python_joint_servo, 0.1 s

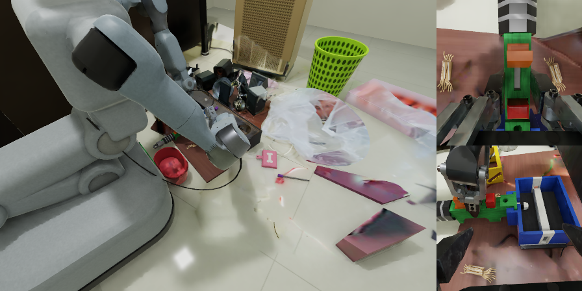R joints -29 64 -47 69 20 2 -38, 360 104 94, -5 80 -60, 100 6 0, 101. L joints -19 -71 122 -84 11 -18 27, 285 170 46, -25 0 -97, -5 100 1, 26. Camera -97 -660 893, 43 53 -74, 77 -63 0
right.servo_j([-0.500, 1.114, -0.824, 1.200, 0.342, 0.034, -0.665])
right.gripper.move(0.101)
left.servo_j([-0.326, -1.238, 2.138, -1.470, 0.196, -0.306, 0.468])
left.gripper.move(0.026)

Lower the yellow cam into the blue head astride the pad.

left.servo_j([-0.304, -1.232, 2.120, -1.452, 0.206, -0.309, 0.474])
left.gripper.move(0.000)
